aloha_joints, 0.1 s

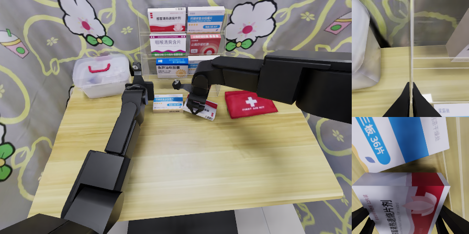R joints -62 14 94 -56 -66 24 65, 594 -58 23, -6 3 -100, 95 -32 -7, 75. L joints 17 -2 -12 78 5 12 -39, 666 162 63, 82 1 -57, 1 -100 0, 3. Torso joints 59. Base. Camera 219 28 564, 51 0 -86, -1 -100 -1
[0.289, -0.038, -0.218, 1.368, 0.081, 0.215, -0.681, 0.03, -1.088, 0.240, 1.647, -0.969, -1.151, 0.423, 1.138, 0.75, 0.059, 0.000, 0.000, 0.000]

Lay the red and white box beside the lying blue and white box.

[0.289, -0.038, -0.218, 1.368, 0.081, 0.215, -0.681, 0.00, -1.092, 0.261, 1.639, -1.045, -1.154, 0.359, 1.174, 0.71, 0.059, 0.000, 0.000, 0.000]
